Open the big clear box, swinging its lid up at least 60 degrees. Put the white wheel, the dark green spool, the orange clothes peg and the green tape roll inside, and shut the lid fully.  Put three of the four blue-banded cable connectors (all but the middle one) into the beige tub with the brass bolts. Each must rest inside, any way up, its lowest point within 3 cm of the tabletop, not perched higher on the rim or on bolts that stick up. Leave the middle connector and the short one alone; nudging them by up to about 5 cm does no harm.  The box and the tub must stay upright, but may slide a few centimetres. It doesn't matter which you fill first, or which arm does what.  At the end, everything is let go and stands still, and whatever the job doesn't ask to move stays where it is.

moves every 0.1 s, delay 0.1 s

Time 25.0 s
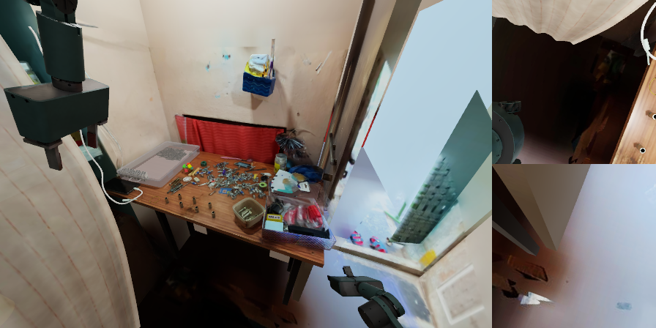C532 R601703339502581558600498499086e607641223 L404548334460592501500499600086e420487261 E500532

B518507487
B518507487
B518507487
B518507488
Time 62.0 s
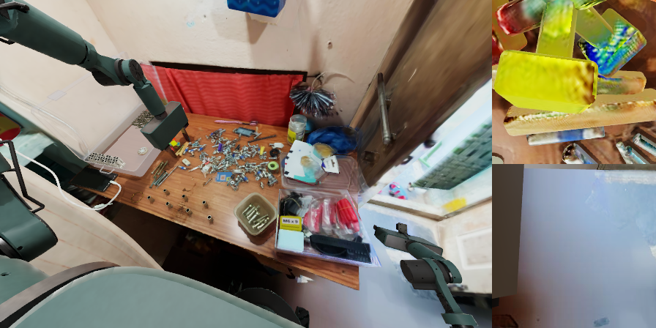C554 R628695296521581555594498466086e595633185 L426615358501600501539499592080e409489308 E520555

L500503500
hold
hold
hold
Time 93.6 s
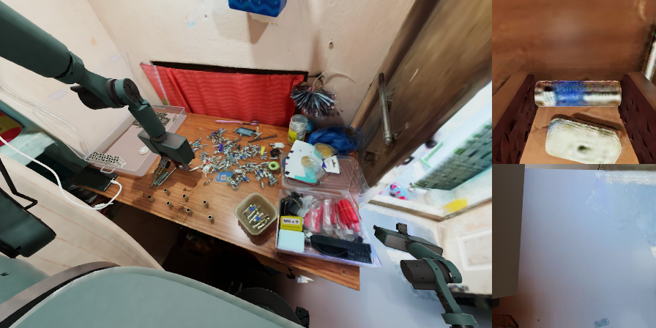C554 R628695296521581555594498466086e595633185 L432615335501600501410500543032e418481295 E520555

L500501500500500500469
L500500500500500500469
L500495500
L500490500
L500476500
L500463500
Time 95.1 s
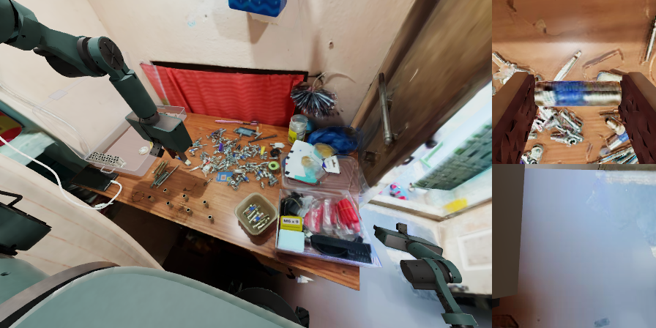C554 R628695296521581555594498466086e595633185 L440596330500600501413500549032e422474278 E520555

L530502494501532503490e511504501
L539504489500540503490e513506501
L547505483500545504490e515507501
L552506475499549504490e516508501
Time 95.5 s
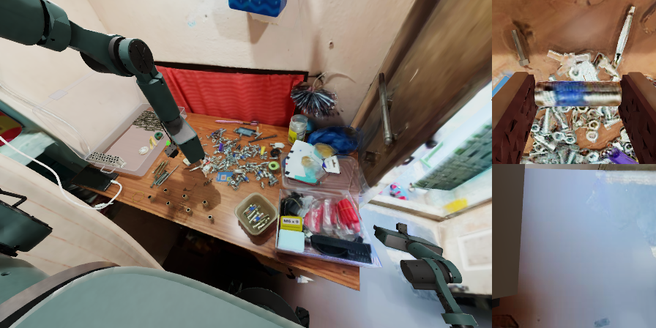C554 R628695296521581555594498466086e595633185 L456597325496600504454495589032e426476278 E520555

L554507467498552502490e515508501
L554507459498552501490e514508501
L551506454498550500490e513508501
L546505451497547500490e513508501
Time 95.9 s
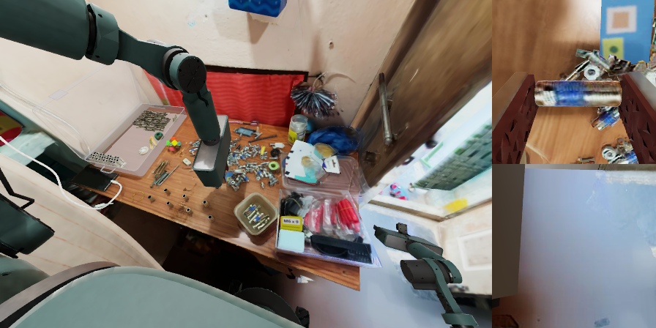C554 R628695296521581555594498466086e595633185 L476599311497600504522496598032e432479278 E520555

L539503452497541499490e511507502
L531501457497533499490e508506502
L522500467497525499490e507505502
L512501479498515499490e504503501
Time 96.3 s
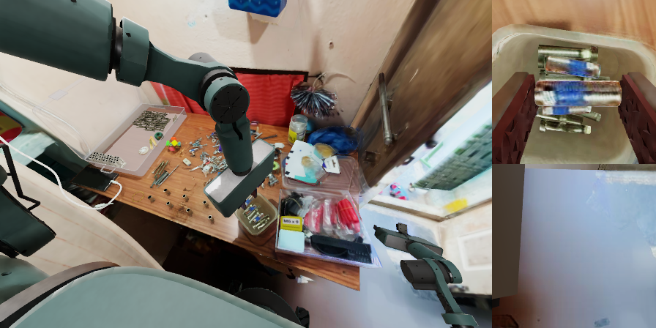C554 R628695296521581555594498466086e595633185 L492600292500600501571499571032e436481279 E520555

L504501492499505499490e501501500
hold
hold
hold
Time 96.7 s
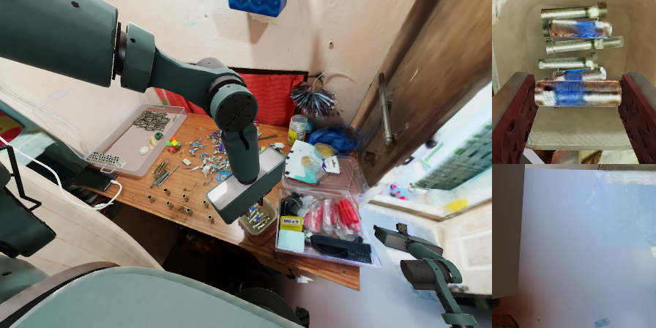C554 R628695296521581555594498466086e595633185 L494600289501600500577499564032e437482279 E520555

hold
L500506500
L500512501
L500514501
L500514500
L500509500
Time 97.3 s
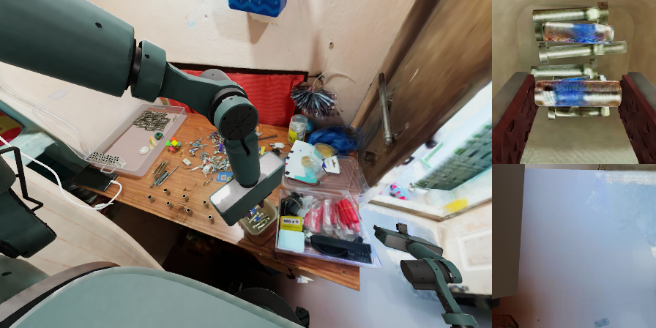C554 R628695296521581555594498466086e595633185 L494605289502600500577499564032e438483280 E520555

L500506500
L500506500
L500504500500500500514
L500501500500500500508
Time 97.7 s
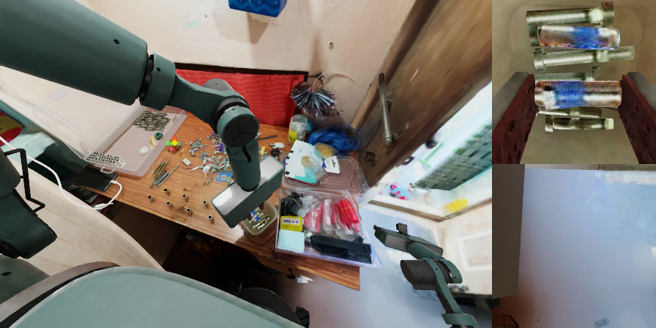C554 R628695296521581555594498466086e595633185 L494607289502600500577499564035e440484281 E520555

hold
hold
hold
hold
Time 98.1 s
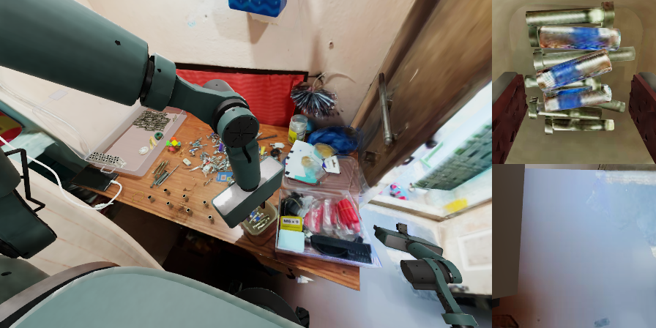C554 R628695296521581555594498466086e595633185 L494607289502600500577499564040e440484281 E520555

hold
L500495500
L500490500
L500486500
L500484500
L505478511501500500507
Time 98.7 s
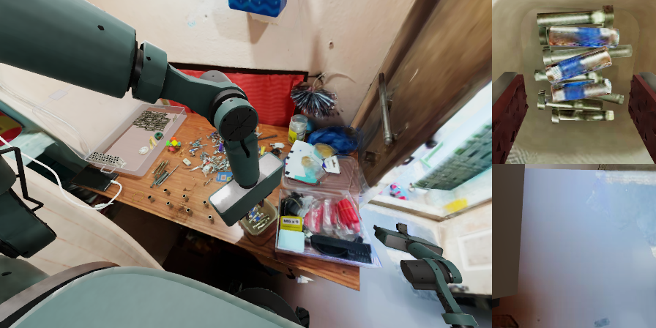C554 R628695296521581555594498466086e595633185 L493603289501600500577499564040e438483280 E520555

L510473523501500500507
L507484516
L501497503
hold
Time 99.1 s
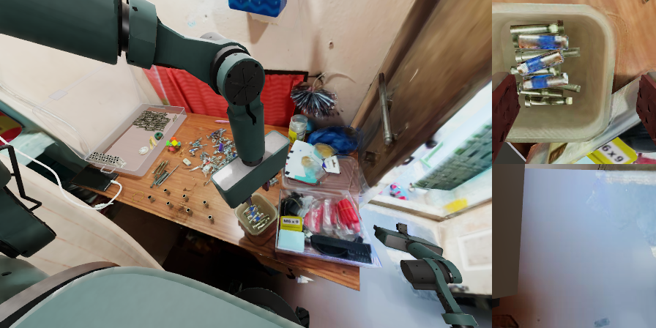C554 R628695296521581555594498466086e595633185 L496595295502600501577498564047e436482280 E520555

hold
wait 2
L503500505499496500500e503503503
L510502517499487500500e509508508
L517505532499477500500e516515514
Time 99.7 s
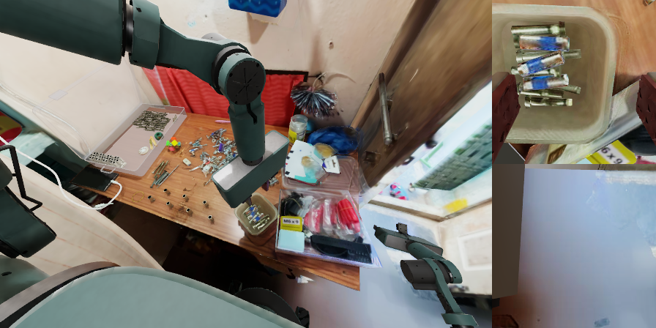C554 R628695296521581555594498466086e595633185 L498596298502600500571499571047e438484282 E520555

L520508543499469500500e522521518
L521510549499465501500e525526520
L519512549499466501500e525528519
L514513544500470501500e522526516
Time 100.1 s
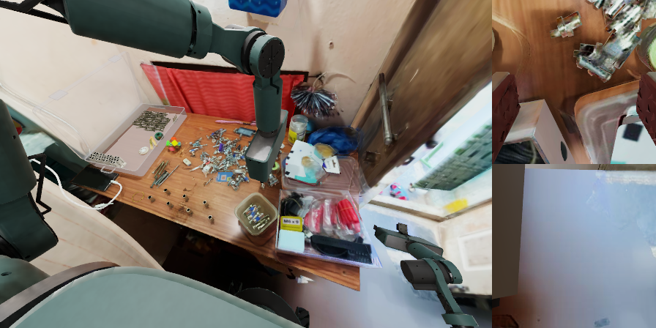C554 R628695296521581555594498466086e595633184 L507599318501600500528500596047e446492289 E520555

L510510534501477501500e516522512
L506507520501487500500e510514507
L502503507500495500500e504505502
hold
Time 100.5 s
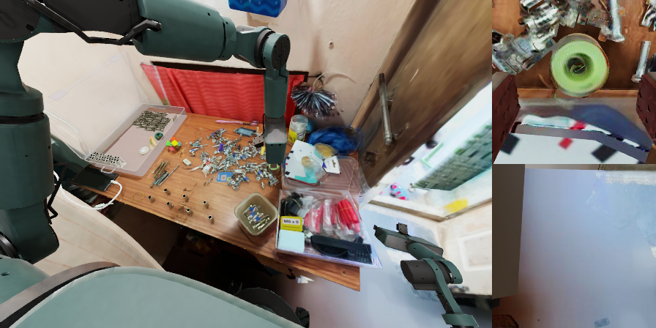C554 R628695295521581555594498466086e595633184 L510602328501600501506499600047e452499292 E520555

hold
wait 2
L501508500e501504503
L502522500e503510508
L502525499e504512509
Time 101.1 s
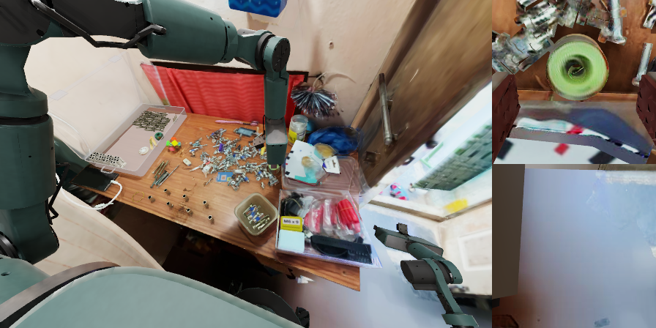C554 R628695295521581555594498466086e595633184 L510606328501600501505499600047e452501293 E520555

L501513499e502506505
L500503500
hold
hold
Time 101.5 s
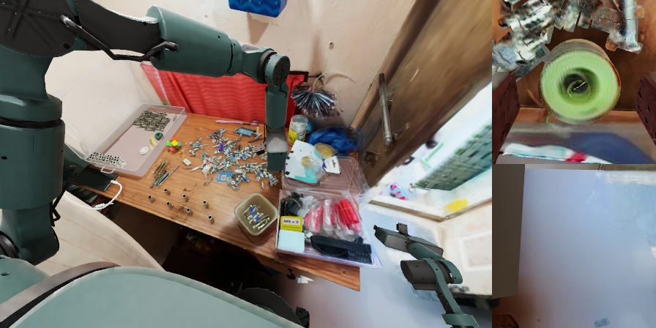C554 R628695295521581555594498466086e595633184 L510609328501600500505500600047e453503295 E520555

hold
L500504500
L500508500
L500508500
L500507500
L500504500500501500460
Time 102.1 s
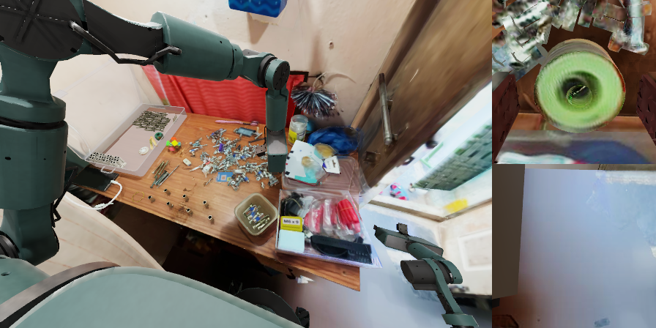C554 R628695295521581555594498466086e595633184 L511612328501600500505500600047e454504296 E520555

L499501500500501500460
L500500500500500500466
L500500500500500500466
L500500500500500500466
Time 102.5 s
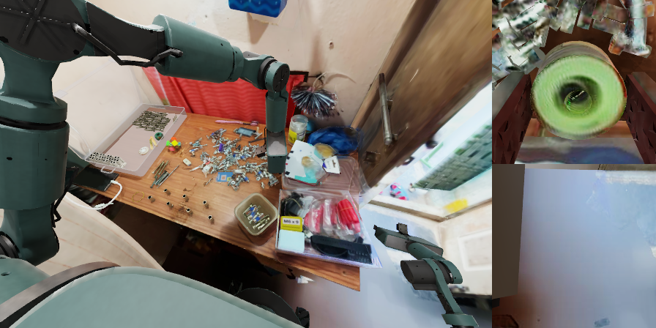C554 R628695295521581555594498466086e595633184 L511612328501600501506499600035e454504296 E520555

L500495500
L500490500
L500471500
L500454500
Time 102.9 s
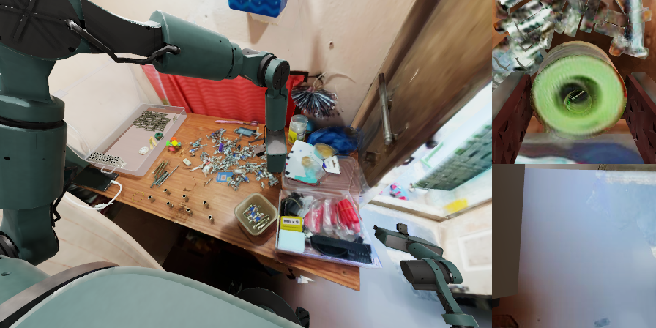C554 R628695295521581555594498466086e595633184 L510609327500600500506500600035e453502295 E520555

L489457503
L477468505
L485483504
L497495502
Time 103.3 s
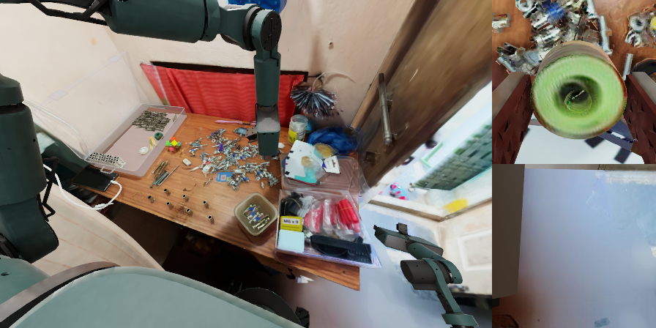C554 R628695296521581555594498466086e595633185 L504593329501600501505499600035e446495293 E520555

hold
hold
L497499503e499499500
L489497512502501500490e495496501
L478494524504502501490e490493502
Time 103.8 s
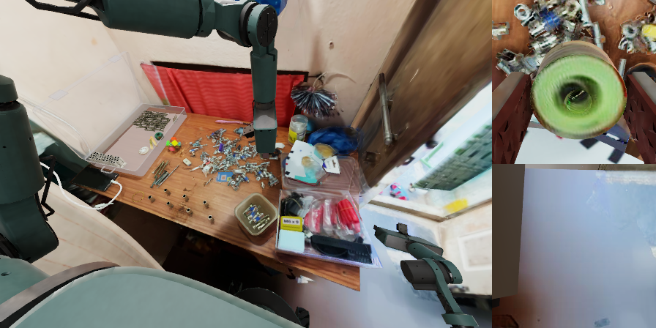C554 R628695295521581555594498466086e595633184 L503593331501600501507499600035e444493293 E520555

L467491535505503502490e485491503
L456489542506503502490e480489504
L445486546506504502490e475486503
L435485546506504503490e471485503
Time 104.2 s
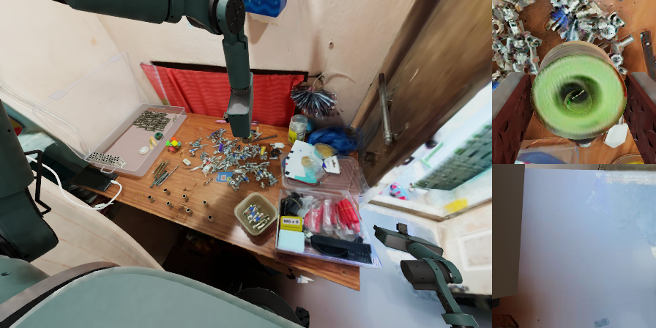C554 R628695296521581555594498466086e595633184 L484589348498600510513491599035e436489294 E520555

L427486543505504504490e467485503
L421488537503506504490e464485502
L416491529502506503490e461486501
L415496519501506503490e459487499
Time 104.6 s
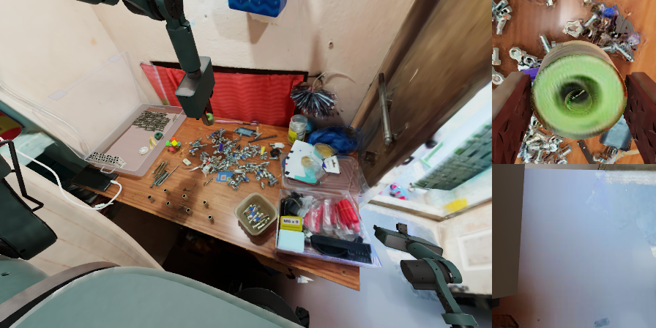C554 R628695296521581555594498466086e595633185 L455584363493599515522486597035e424483295 E520555

L417501509499507503490e458489499
L422506499497508501490e458492499
L430511491495509500490e458494498
L439515484494509499490e460497498
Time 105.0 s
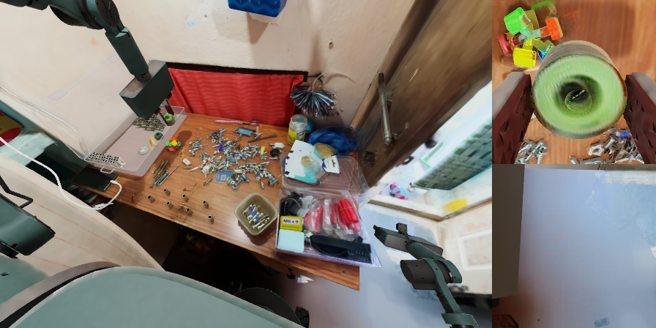C554 R628695296521581555594498466086e595633185 L417587365492599513536491593035e404479295 E520555

L448518478494509498490e462499497
L458520476494509497490e464500497
L468520476495509496490e468502497
L476518477496508496490e473502497
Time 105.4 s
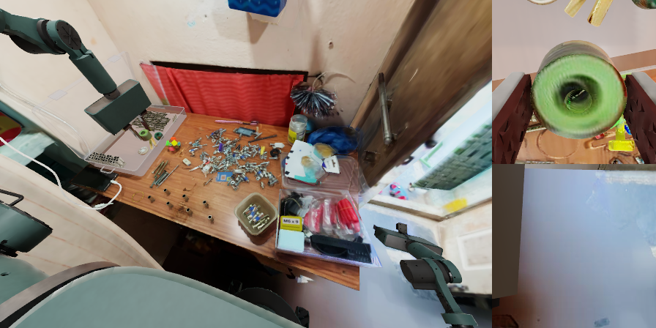C554 R628695296521581555594498466086e595633185 L398595355497600505549497587035e390479294 E520555

L484515480496507497490e479503498
L490511485497505497490e485503499
L495506491498503498490e491502499
L498502497e496501500
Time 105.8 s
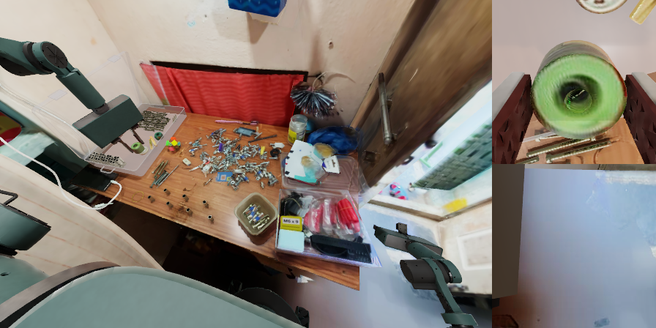C554 R628695296521581555594498466086e595633185 L393600349500600501556499583035e383480293 E520555

hold
hold
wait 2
L500506500
L500512500
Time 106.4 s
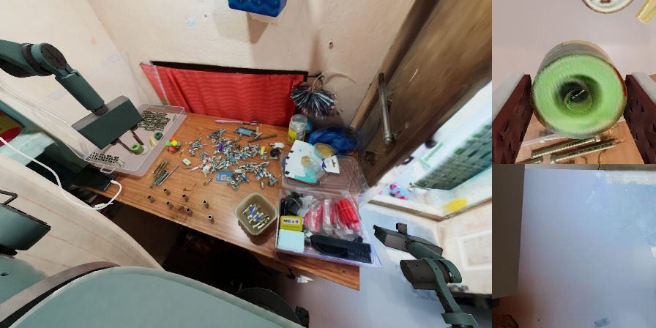C554 R628695296521581555594498466086e595633185 L393600349501600501556499583035e382480293 E520555

L500515500
L500515500
L500515500
L500515500
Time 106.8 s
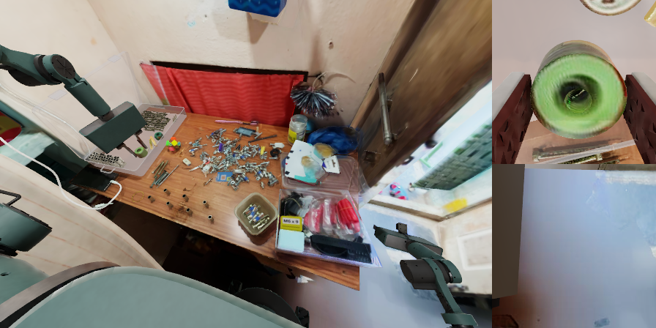C554 R628695296521581555594498466086e595633185 L393606349501600501556499583035e382482297 E520555

L500511499
L500507499
L500506500
L500504500500500500514
